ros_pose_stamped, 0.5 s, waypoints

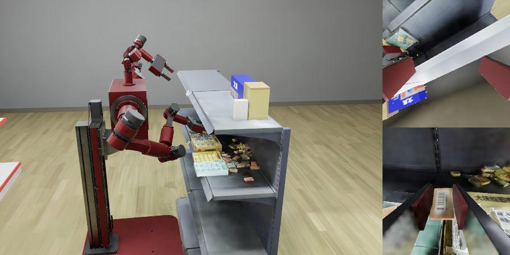R 469 179 78, 89 13 -43, 14 -99 -1, 26. L 259 497 371, 77 1 -64, 30 88 37, 92. Camera 82 -1767 818, 13 93 -34, 99 -14 0
right_pose: {position: {x: 0.4691, y: 0.1787, z: 0.0776}, orientation: {x: -0.844, y: -0.056, z: -0.531, w: 0.044}}
right_gripper: {position: 0.0257}
left_pose: {position: {x: 0.2586, y: 0.4969, z: 0.3711}, orientation: {x: 0.218, y: 0.879, z: 0.106, w: 0.411}}
left_gripper: {position: 0.0916}

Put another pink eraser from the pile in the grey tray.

right_pose: {position: {x: 0.4428, y: 0.2204, z: 0.0748}, orientation: {x: -0.842, y: -0.108, z: -0.524, w: 0.067}}
right_gripper: {position: 0.0145}
left_pose: {position: {x: 0.2595, y: 0.4988, z: 0.3730}, orientation: {x: 0.217, y: 0.879, z: 0.106, w: 0.412}}
